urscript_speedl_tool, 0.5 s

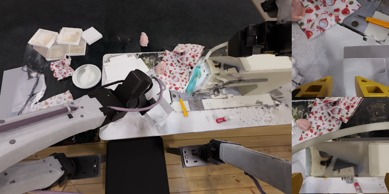R 297 248 250, -4 88 47, 100 1 8, 94. L 41 469 190, 53 76 38, 58 -1 -81, 25. Camera 568, 4 92 38, 100 -4 0

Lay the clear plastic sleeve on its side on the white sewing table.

speedl(in_tool([0.000, 0.000, 0.000, 0.00, 0.00, 0.00]), a=5) # right
rq_move(0) # right
speedl(in_tool([0.001, 0.002, -0.001, 0.00, 0.00, 0.00]), a=5) # left
rq_move(190) # left
